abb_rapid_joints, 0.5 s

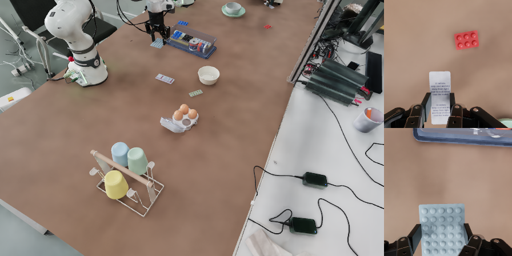R joints 16 -17 39 -157 15 144 -51, 235 -224 129, 3 0 -100, 100 5 3, 66. L joints 14 28 -9 -103 7 130 34, 645 606 113, -2 1 -100, -52 -85 0, 31. Camera 884 -1138 848, -24 54 -81, 89 46 4
T_ROB_R: MoveAbsJ [16.4,-17.0,38.7,-157.4,15.5,143.9,-50.5], vmax, fine, tool0;
T_ROB_R: g_MoveTo 66.0;
T_ROB_L: MoveAbsJ [13.9,28.5,-8.7,-102.7,7.1,130.1,33.9], vmax, fine, tool0;
T_ROB_L: g_MoveTo 30.5;

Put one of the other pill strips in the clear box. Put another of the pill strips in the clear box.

T_ROB_R: MoveAbsJ [12.3,3.4,44.3,-139.4,-4.3,141.8,-29.2], vmax, fine, tool0;
T_ROB_R: g_MoveTo 26.3;
T_ROB_L: MoveAbsJ [10.1,19.9,-10.4,-115.2,5.7,134.8,23.9], vmax, fine, tool0;
T_ROB_L: g_MoveTo 0.0;
